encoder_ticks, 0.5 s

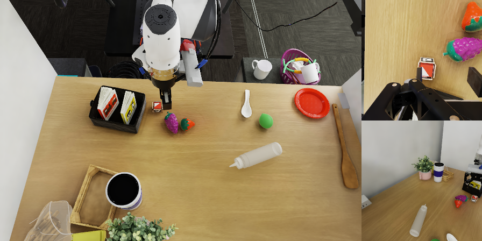R joints 20 10 -21 -133 9 141 73, 514 -11 109, -2 2 -100, 99 13 -2, 64. Camera 949 -1 828, -44 5 -90, 1 100 5
2273,2167,1807,533,2145,3658,2881,64

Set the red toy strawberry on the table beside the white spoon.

2306,2254,1861,637,2145,3673,2879,80
